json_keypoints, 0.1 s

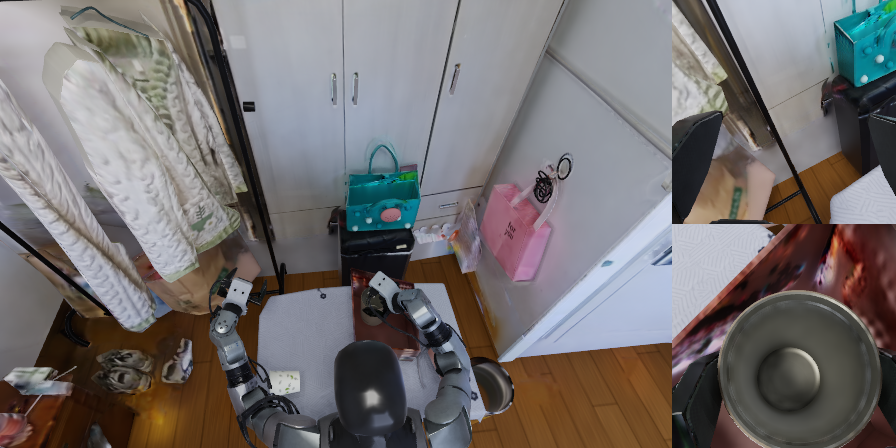R 361 -61 136, 44 51 -73, 74 -67 -3, 75. L 411 280 221, 94 -29 -17, -33 -89 -31, 81. Camera -104 70 1063, 63 -3 -77, -6 -100 -1
{"right": {"points": [308.2, -123.1, 224.2, 326.0, -29.4, 137.2, 396.3, -93.2, 134.8]}, "left": {"points": [297.6, 314.7, 240.5, 394.4, 235.2, 204.9, 427.3, 325.6, 236.5]}}

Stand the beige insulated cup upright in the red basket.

{"right": {"points": [309.4, -125.5, 207.2, 331.0, -34.4, 119.3, 397.2, -97.6, 117.7]}, "left": {"points": [297.6, 314.9, 240.5, 394.3, 235.0, 204.9, 427.4, 325.9, 236.6]}}
